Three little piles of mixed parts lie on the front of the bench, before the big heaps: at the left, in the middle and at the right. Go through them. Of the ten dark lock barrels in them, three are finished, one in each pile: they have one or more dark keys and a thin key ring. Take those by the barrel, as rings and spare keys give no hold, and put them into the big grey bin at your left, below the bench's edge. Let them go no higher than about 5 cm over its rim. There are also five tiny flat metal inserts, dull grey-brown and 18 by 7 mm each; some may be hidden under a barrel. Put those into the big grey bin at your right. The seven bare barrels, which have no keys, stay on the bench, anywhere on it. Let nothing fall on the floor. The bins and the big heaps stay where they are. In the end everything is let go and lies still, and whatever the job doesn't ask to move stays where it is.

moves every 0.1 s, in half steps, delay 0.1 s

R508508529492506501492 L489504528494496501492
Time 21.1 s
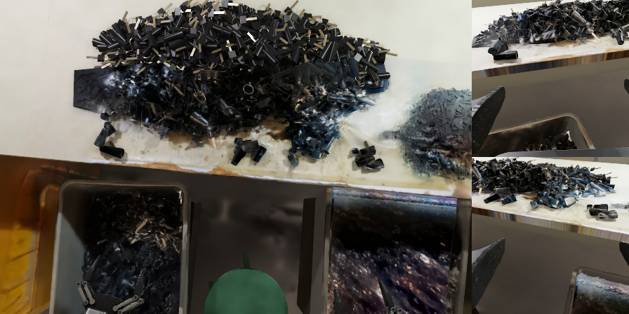C582 R566710214484527595598495518101e581729058 L436715225525530592596499474100e363730090

R515514557486512502492 L479510555486492502492
R514508565486512502494e558460571 L476506568486490502494e499488585
R515510567484514502489e585424566 L476504568486492502489e477462590
R521518568482514498491 L473508570484492504491
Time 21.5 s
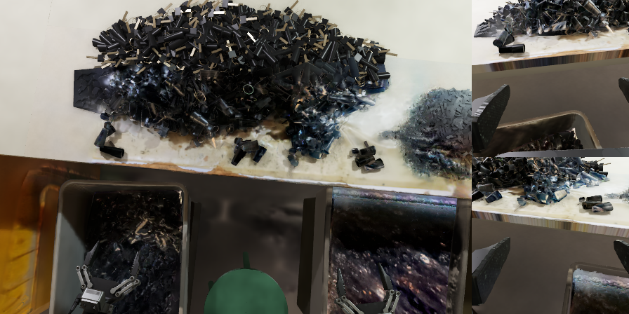C582 R569712224492536593600499509092e587726069 L432717235521538590598497479092e364729101

R514518565484512498493 L472508568486490504493
R519516566484514500490e547432581 L472508568486490504489e478440581
R519516568482514500491e542428587 L473510570484492504490e478432581
R523512566484514498494 L469506571487492506493
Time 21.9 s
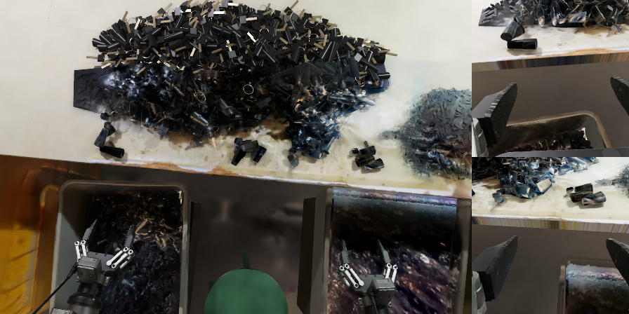C582 R572716238500547588600501499080e598712085 L428719248515549586599496485080e361720118

R521512566484514500490 L472508568484490504490
R519512570484514502491e508440590 L472510568484490504491e500434575
R521512568484514500493e503438586 L472506568486492504494e499430569
R527510567484514498489 L467508569484490504489
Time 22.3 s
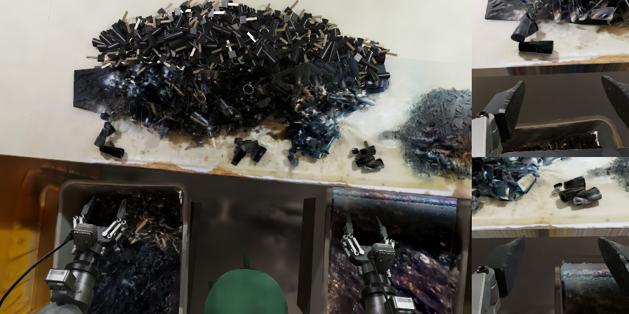C582 R576720251508558581599502489069e600702103 L424721261510558581599497490069e360708132

R523512568484514500491 L467508569484488504491
R520512562486514500494 L474506562486490504493
R517506540492510499500 L481504539492494503500e505446536
R514504532492508501491e491462539 L482504533492496503491e506456529
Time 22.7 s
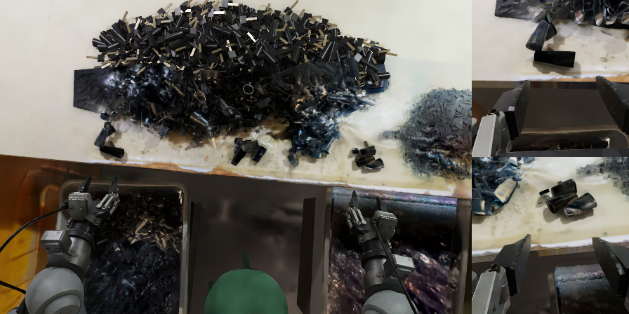C582 R579723263515566574598500480060e597692118 L419723273504566575600498497059e363697143

R514508530490508501491e489460540 L482506533492496503491
R514502530494506499494 L484504532492494503494
R511504525494506499500 L491506523494496501500e509466523
R509506519494504499500 L490504519496498502500
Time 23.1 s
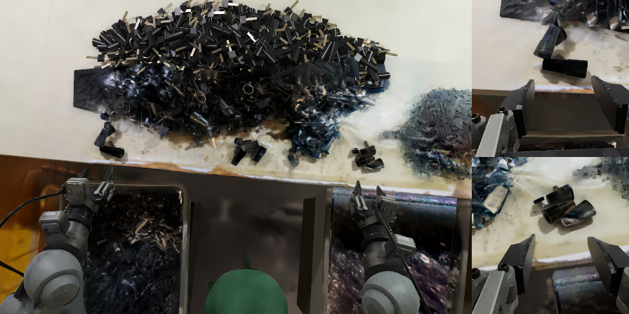C582 R582724269518570569597500476051e595687126 L416724279501570572600499500051e365691149

R506502517496504501500e495468521 L488502518496498502500
R508502513 L494504515e504468516
R508500515498504498500 L496502515496498501500e502462516
R504504516496504501500 L488502516
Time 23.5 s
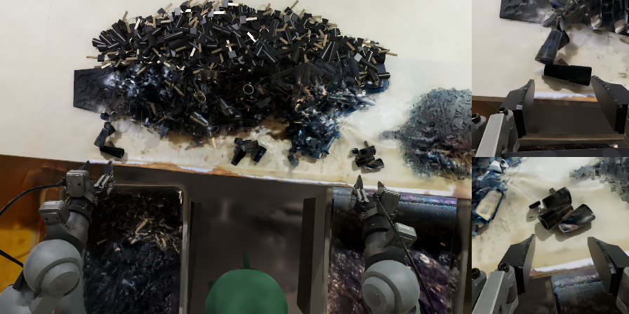C582 R583725272519572567596499473051e593682130 L415725282500572570600500501051e366685152

R502502512e494466517 L490500513498496500500
R505500505e503466506 L497504506e503480508
R510496501 Le499480504
R506500499 L496498501
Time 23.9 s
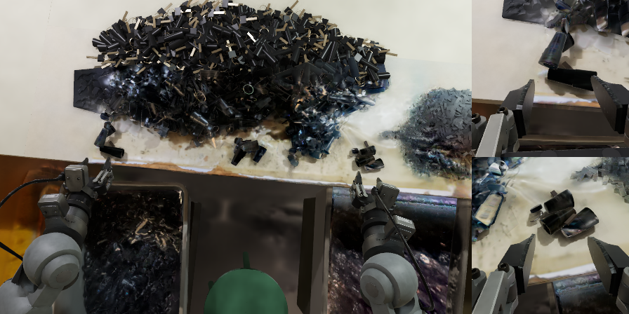C582 R583725274520573566596499472051e592678132 L415725284499573569600500502051e367682153

R504500499 L494500501
R504500499 L496500501
hold
hold
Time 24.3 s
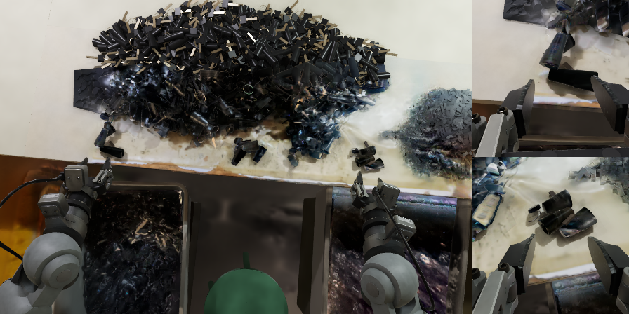C582 R583725274520573565596499472051e592678133 L414725284498573569600500502051e367679154

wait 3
R499504506501516504500 L497508525491512507495
R498510512499532510500 L494516549483524512495
R482516516500534514493 L482514563482526516492
R490516515502534512493e461500541 L464512563483524522494e604350557
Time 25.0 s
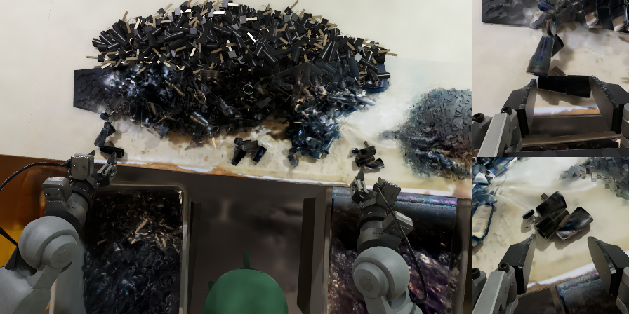C582 R584726276526574562590503457050e588679136 L418729290506578562599502489047e372669159

R494516515502536512492e459496542 L460518552490514519495
R494512517500536512500 L459522544498504514500
R492512517500536512494 L478532521e541498519
R496512517502536512500 L495532509e532496514
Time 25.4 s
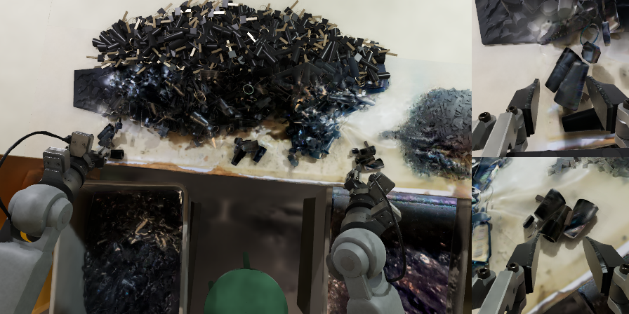C582 R583729278535576554575512435042e579680145 L414733299505582557597509479042e385654166

R494514515502536514495 L494516503
R496516515502538514500 L496506501
R502524518501528510500 L502504500500500500460
R507536519499520506500 L504504499500500500460e515484504
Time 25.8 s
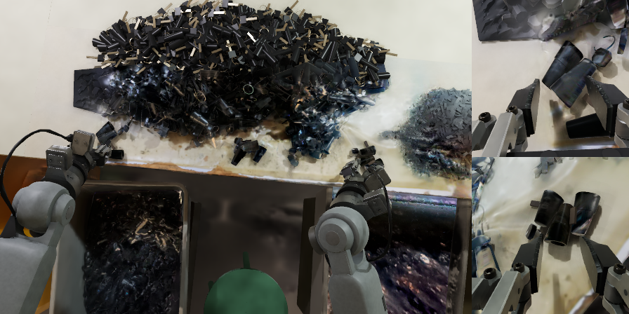C582 R582732282541579546556519419037e567680153 L413735300504582557597510480036e389653168

R514534512499512504500 L504504498498500500471e517480504
R507524507 L499514492497502504487
R506512501 L503496492
R498506500 L503482492
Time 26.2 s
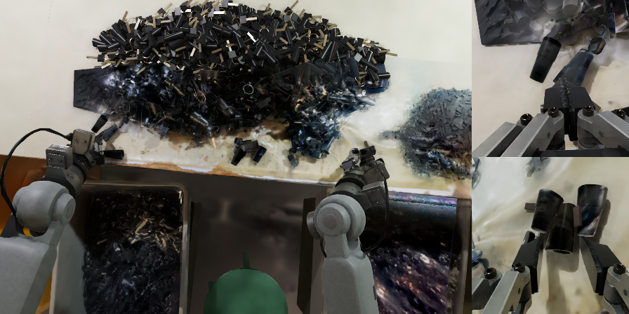C582 R585737284542580543549520415036e559680157 L413734300503582557597511480000e390651168

R494504501498498500464 L503464492
R494504501498498498464 L501448496e507450491
R494502501500498500476 L501436492e502438486
R494502501500498500477 L496432486
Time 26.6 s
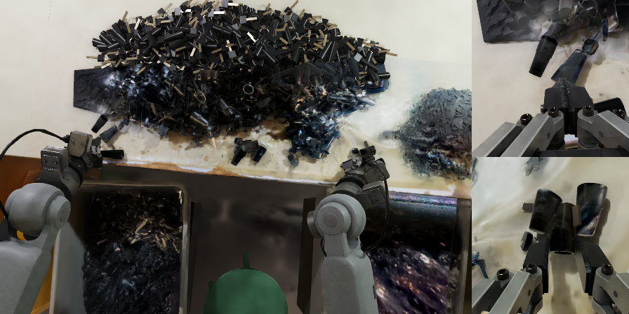C582 R585738284542580543549519415024e558680157 L413729297504583556597509479000e389646167

R483500496500500500477 L499454490
R471496492 L498478498
R459494493 L498494500e520476499
R459494495 L496494502e524472501
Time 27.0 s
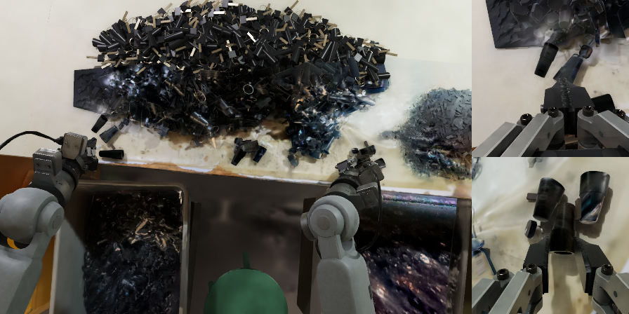C582 R581737283542580543549519415024e559680157 L413723295504583556597510479000e388640164

R460496499 L493488505
R456498506 L495488505
R460504505 L499490504
R474510503 L498496502e522480501
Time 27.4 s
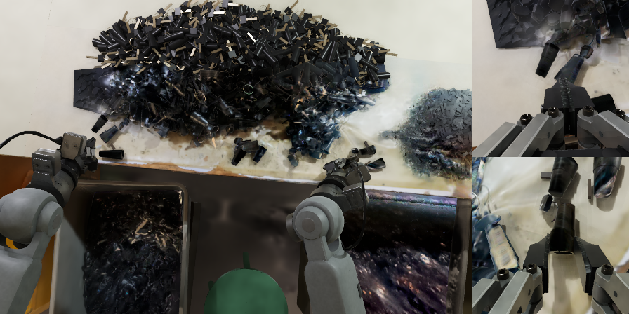C582 R573737283542580543549520415024e557681158 L413722296503582557597510479000e390638164

R492508499 Le522482501
R496506499 L494496503
R500502500500500500514 L498496502
R500502500500500500508
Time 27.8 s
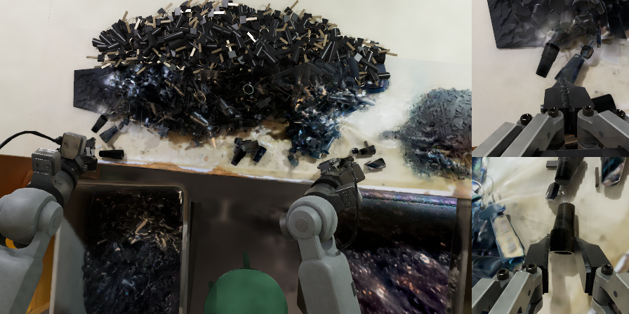C582 R571738283542580543549520415025e556681158 L413722296503582557597510479000e392636165

R500502500500500500506
hold
hold
hold
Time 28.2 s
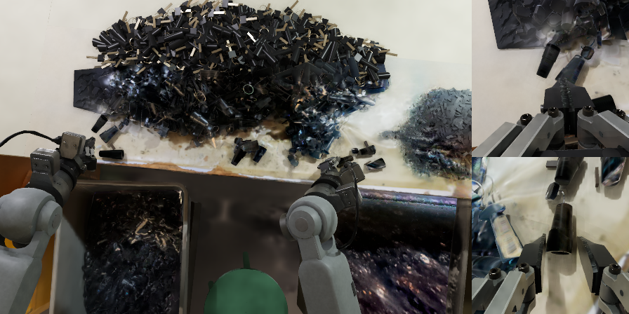C582 R571738283542580543549520415032e556681158 L413722296504582557597510480000e392636165

R495474495
R492448487502502502500
R512442498511506507500
R529458506516510512500
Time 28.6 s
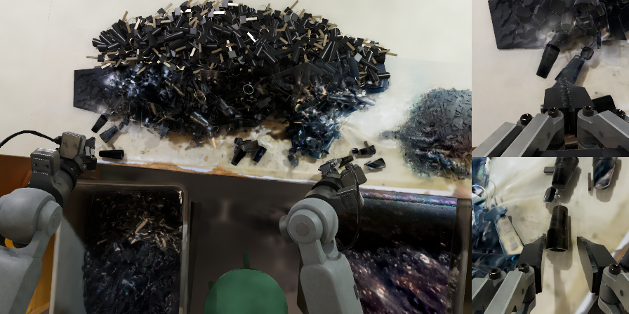C582 R571732282542580543548521415032e558680157 L413722296504582557597510479000e393635165

R539476503514510512500 Le520486501
R520486501509506507500 Le524484501
R514494502507504505500 L492500499
R513494504507504505500
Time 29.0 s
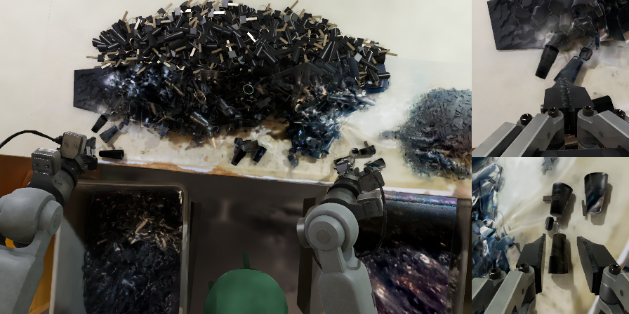C582 R577728282539579548541531414032e564680155 L413722296503582557597510479000e395634165

R522494501507506505500
R516496502507504505500 L502504498
R514498502505504505500 L504502499e523488503
R514496502505504505500 Le525486503
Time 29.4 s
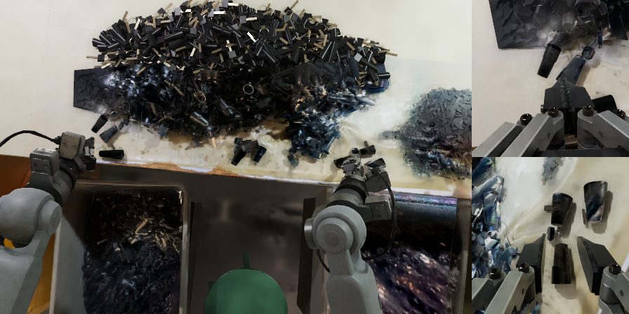C582 R580727283538578550537536415032e566681154 L413722296504582557597509480000e395633165

R514496502505504505500 L496498501
R516496500504504503500
R508498499
hold
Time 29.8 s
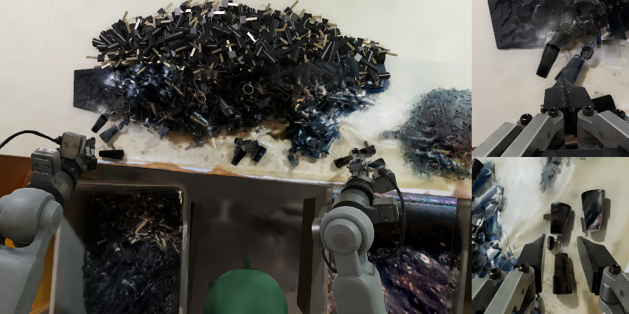C582 R583726283538577551534540415032e567681153 L413722296503582557597510479000e398632165

hold
hold
hold
hold
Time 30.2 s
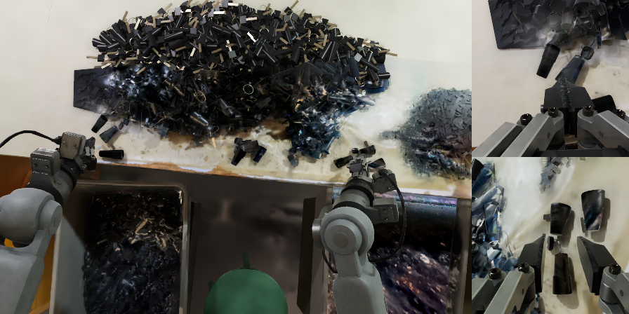C582 R583726283538577551534540415032e567681153 L413722296504582557597510480000e398632165

hold
R509514511 L505512505501516504514
R519528522 L507526511501530508514
R521534523 L502536512501532510526
R519532522 L500536514501534510517
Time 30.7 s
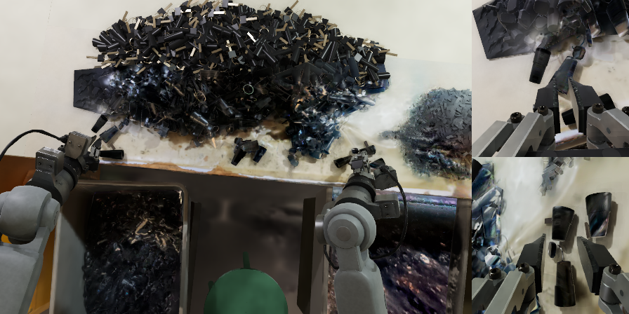C582 R585730286537577552534541415032e565681154 L415725297509582556593513465014e399635166

R516526518 L502536516501534510524
R516526514 L498538518503532510517
R512522513 L499542520501522506514
R507518511 L495542521501510504506
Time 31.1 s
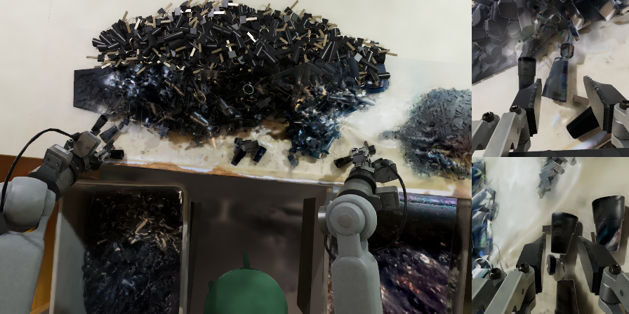C582 R588735290537577552534541415032e559681157 L417732299519582554581518444040e402644170

R505512509 L497532521
R505510505 L496522515
R502508502 L495510507
R502508498 L494504503
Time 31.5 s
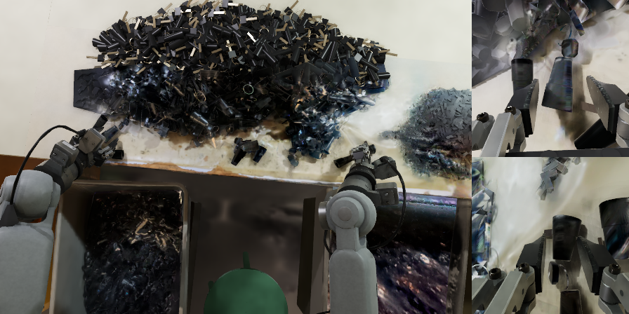C582 R589737292537577552534541415032e555680159 L417738302519582553579520441044e405653172

R499508496498500500469 L496500501500498500460
R499508496498500500469 L496500501500498500460
R500504498498500500478 L498500500500500500468
R500504498498500500478 L498500500500500500477
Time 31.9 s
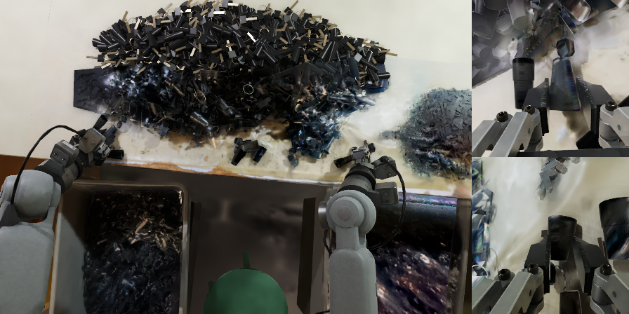C582 R589737292537577552534541415023e554680159 L417738302519582553579520442024e405654172

R500504498500500500478 L496500501500500500477
R500504498 L498500500500500500477
R500504498
R500504498
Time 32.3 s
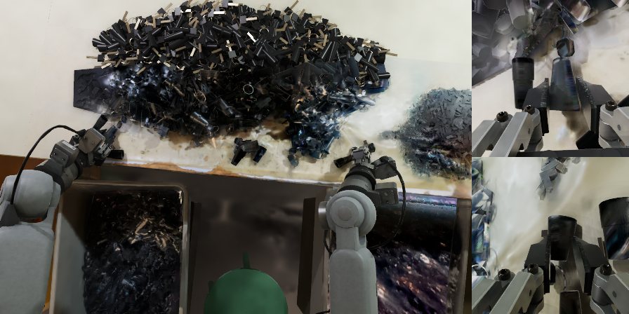C582 R589737292537577552534541415023e554680159 L417738302519582553579520442024e405653172

R499490496 L498486500
R499476494 L498472498
R498458496 L498456496
R494444501 L497454490
